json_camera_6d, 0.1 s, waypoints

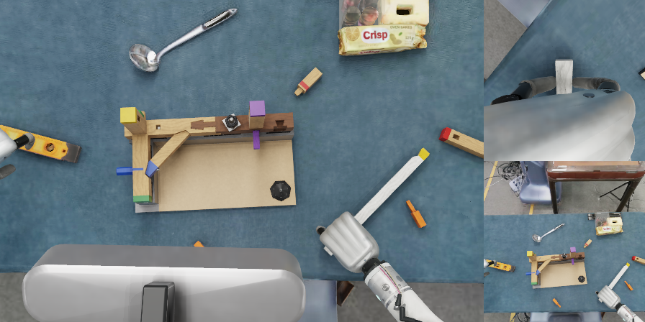R 204 173 1095, 0 16 99, -70 -70 11, 22, tips 4 99 116, -9 120 146, -17 78 93, -35 75 87, -51 83 81. L -408 -7 934, 28 16 95, 65 -76 -7, 39, tips -1 87 124, 19 122 151, 18 81 75, 34 84 74, 51 87 68. Camera 1136, 0 -15 -99
{"right": {"position": [0.204, 0.173, 1.095], "rotation": [-0.710, 0.695, -0.110, -0.704, -0.702, 0.110], "gripper": 0.022, "thumb": [0.004, 0.099, 0.116], "index": [-0.009, 0.120, 0.146], "middle": [-0.017, 0.078, 0.093], "ring": [-0.035, 0.075, 0.087], "little": [-0.051, 0.083, 0.081]}, "left": {"position": [-0.408, -0.007, 0.934], "rotation": [-0.709, -0.629, 0.317, 0.645, -0.761, -0.067], "gripper": 0.039, "thumb": [-0.001, 0.087, 0.124], "index": [0.019, 0.122, 0.151], "middle": [0.018, 0.081, 0.075], "ring": [0.034, 0.084, 0.074], "little": [0.051, 0.087, 0.068]}}

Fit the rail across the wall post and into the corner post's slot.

{"right": {"position": [0.213, 0.161, 1.072], "rotation": [-0.665, 0.745, -0.056, -0.744, -0.656, 0.127], "gripper": 0.000, "thumb": [0.004, 0.098, 0.117], "index": [-0.009, 0.120, 0.146], "middle": [-0.017, 0.078, 0.093], "ring": [-0.035, 0.075, 0.087], "little": [-0.051, 0.083, 0.081]}, "left": {"position": [-0.408, -0.006, 0.935], "rotation": [-0.709, -0.629, 0.318, 0.645, -0.762, -0.068], "gripper": 0.043, "thumb": [-0.001, 0.088, 0.123], "index": [0.019, 0.120, 0.151], "middle": [0.018, 0.080, 0.075], "ring": [0.034, 0.084, 0.073], "little": [0.051, 0.087, 0.068]}}
